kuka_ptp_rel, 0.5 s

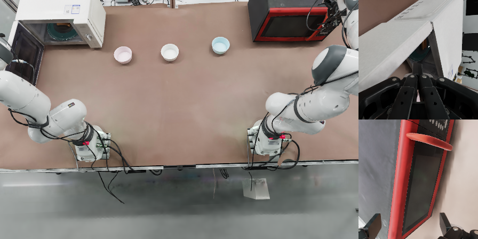R joints -35 -12 4 -132 40 138 19, 530 -757 354, 55 14 -82, -80 -20 -57, 87. L joints 35 14 21 -108 -62 111 25, 510 934 306, 69 -37 -62, 54 -32 78, 0. Camera -267 -14 1202, 29 0 -96, -3 -100 -1

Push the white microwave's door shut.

L: PTP_REL {A1 3.81, A2 10.83, A3 0.41, A4 14.93, A5 8.19, A6 -9.49, A7 4.27}
L: GRIP(0.0)
